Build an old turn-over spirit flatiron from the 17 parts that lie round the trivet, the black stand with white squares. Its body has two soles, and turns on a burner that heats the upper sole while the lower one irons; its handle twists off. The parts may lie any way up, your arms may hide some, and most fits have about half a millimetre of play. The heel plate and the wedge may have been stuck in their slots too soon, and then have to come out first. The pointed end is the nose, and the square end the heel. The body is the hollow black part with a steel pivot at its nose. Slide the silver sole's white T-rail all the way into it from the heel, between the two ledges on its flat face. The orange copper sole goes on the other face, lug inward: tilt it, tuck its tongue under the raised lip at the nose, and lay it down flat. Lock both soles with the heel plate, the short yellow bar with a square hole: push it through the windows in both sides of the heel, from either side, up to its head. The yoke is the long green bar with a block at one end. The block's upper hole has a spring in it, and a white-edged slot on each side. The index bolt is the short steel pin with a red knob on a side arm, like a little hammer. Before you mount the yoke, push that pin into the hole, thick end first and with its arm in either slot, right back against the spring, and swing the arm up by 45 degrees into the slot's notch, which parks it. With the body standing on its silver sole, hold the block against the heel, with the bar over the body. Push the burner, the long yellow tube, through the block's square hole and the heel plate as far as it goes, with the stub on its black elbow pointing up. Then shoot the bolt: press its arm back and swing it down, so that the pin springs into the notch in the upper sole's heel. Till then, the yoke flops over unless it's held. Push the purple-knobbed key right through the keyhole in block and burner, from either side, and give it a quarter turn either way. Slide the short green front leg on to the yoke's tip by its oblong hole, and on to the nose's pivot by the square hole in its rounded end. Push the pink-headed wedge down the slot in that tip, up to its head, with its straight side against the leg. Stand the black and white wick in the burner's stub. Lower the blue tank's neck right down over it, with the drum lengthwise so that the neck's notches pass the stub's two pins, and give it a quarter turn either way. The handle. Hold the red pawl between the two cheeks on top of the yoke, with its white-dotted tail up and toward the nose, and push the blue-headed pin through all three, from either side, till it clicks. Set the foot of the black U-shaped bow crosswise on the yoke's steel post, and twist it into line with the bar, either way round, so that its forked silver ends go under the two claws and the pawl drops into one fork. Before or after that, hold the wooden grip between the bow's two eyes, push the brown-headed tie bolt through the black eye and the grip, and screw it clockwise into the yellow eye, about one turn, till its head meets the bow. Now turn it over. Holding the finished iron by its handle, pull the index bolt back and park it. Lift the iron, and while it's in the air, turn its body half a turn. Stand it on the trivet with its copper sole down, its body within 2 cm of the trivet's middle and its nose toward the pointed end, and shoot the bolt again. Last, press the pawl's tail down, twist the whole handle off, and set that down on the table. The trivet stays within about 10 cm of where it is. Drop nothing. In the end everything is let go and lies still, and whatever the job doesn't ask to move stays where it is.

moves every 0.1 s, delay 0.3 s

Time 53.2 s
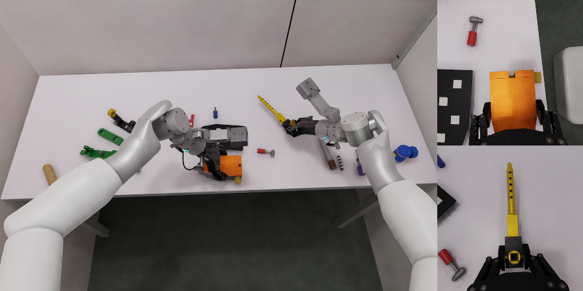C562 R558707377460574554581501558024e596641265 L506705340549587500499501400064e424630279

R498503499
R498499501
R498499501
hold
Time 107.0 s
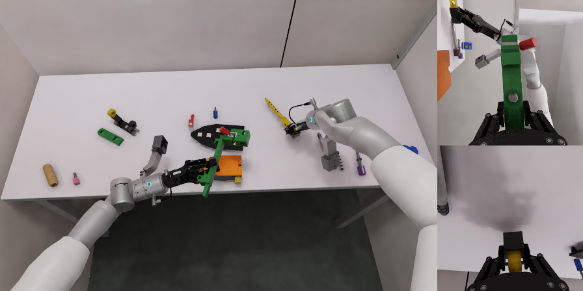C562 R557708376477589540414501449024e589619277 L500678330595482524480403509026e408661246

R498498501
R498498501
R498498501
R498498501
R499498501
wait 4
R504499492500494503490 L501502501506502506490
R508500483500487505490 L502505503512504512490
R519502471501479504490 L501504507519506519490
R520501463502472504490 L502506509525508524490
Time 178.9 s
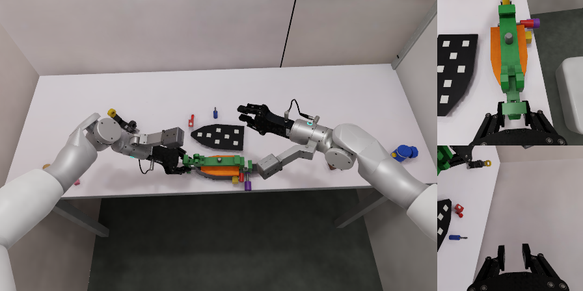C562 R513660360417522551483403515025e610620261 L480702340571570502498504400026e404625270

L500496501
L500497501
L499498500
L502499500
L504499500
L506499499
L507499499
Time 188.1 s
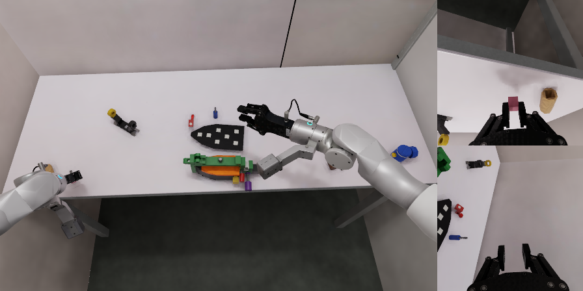C562 R513660360417522551483403515025e610620261 L389709333479587545409500458013e377610239

L500497502
L500498502
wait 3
L512496503499496494490
L525494504496492488490
L540490508494489482490
L548487509492486477490
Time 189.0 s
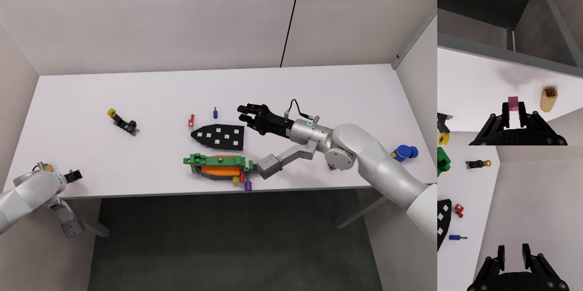C562 R513660360417522551483403515025e610620261 L390708333480587544410502457013e377610239

L552485511490485476490
L552484511489485476490
L555483510489485474490
L555485508487485474490
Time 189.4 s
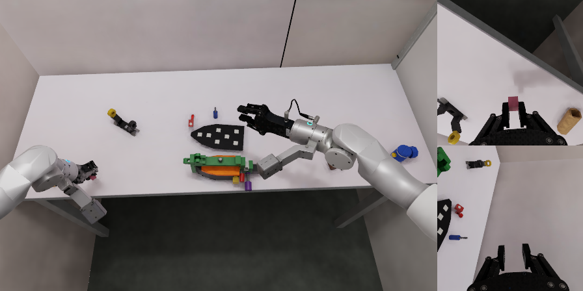C562 R513660360417522551483403515025e610620261 L408705334500595531423520439013e379609245

L555485507485485474490
L556484507485485473490e515516519
L555484507484486473490e516519518
L556485505482487472490
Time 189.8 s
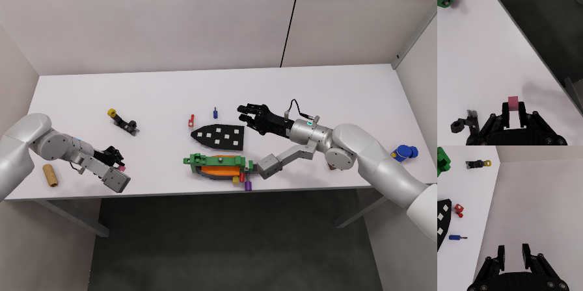C562 R513660360417522551483403515025e610620261 L433697337533593516450531419013e385611254

L554485506482488474490
L551486505483489475490
L544489504486492479490
L536493503488494482490
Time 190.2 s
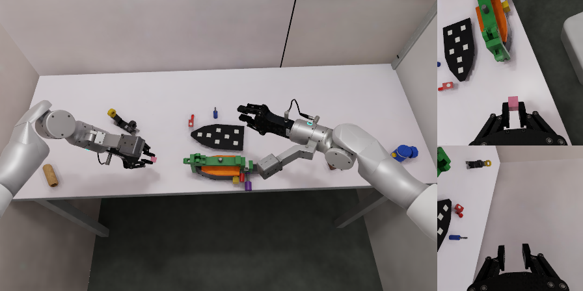C562 R513660360417522551483403515025e610620261 L458688339566575504480523405013e392617262

L524500503491496488490
L514508501494497494490
L506506501498498497490
L502503500
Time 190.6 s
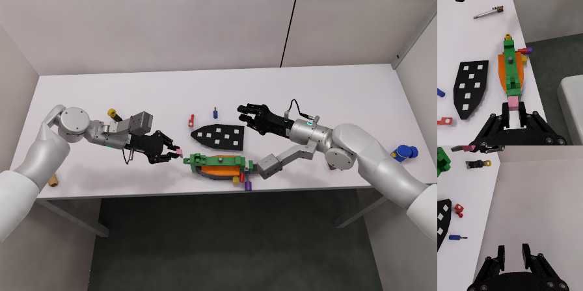C562 R513660360417522551483403515025e610620261 L475683341585553500495507400013e398624266

hold
hold
hold
L501502498501499501490
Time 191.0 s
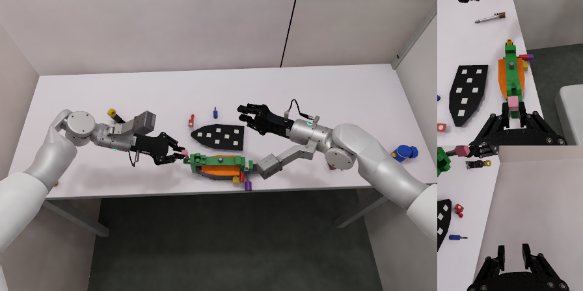C562 R513660360417522551483403515025e610620261 L477684341587550500497504400013e400626267

L502504496
L502504495
L501503498
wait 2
L500505499
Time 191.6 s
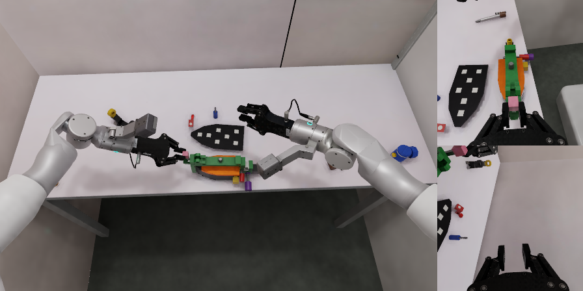C562 R513660360417522551483403515025e610620261 L478685340587550501498505400013e399626266

L500508499500500501490
L500509500
L501508500
L500506500
L500503500
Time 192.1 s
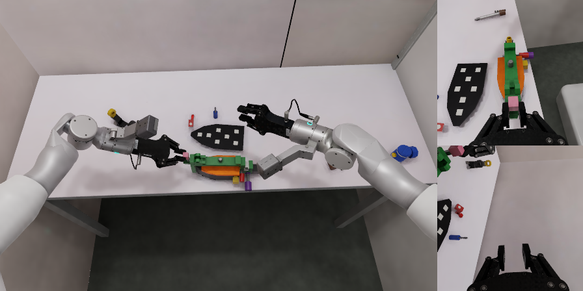C562 R513660360417522551483403515025e610620261 L478687340586551501498505400013e399627266

hold
hold
hold
hold
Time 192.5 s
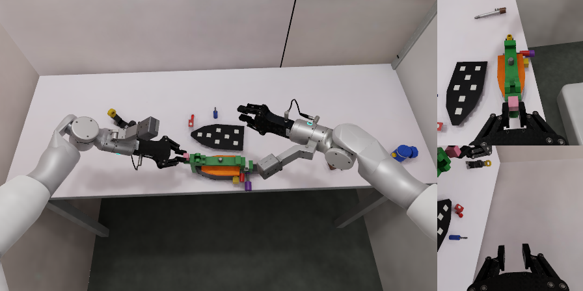C562 R513660360417522551483403515025e610620261 L478688340586551501499505400013e400628267

L500506500
L501511500
L501512500
L501510500
L500505500
L500502500
L500502499
